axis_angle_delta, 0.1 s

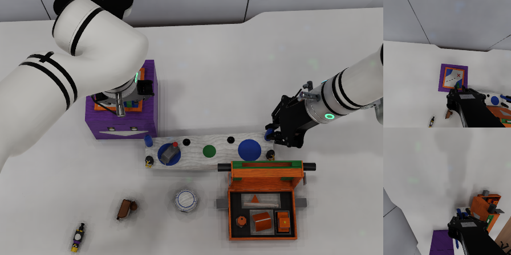R 423 -84 77, 1 42 -91, -100 3 1, 13. L 476 159 146, 17 2 -98, 6 -100 -1, 22. Camera 162 78 931, 31 -2 -95, -8 -100 0

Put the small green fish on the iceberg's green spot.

right position: 0.0 0.0 0.0; gripper: 0.0
left position: 0.2 0.0 -1.0; rotation: 0.00 -0.42 -0.91 0.2; gripper: 2.1
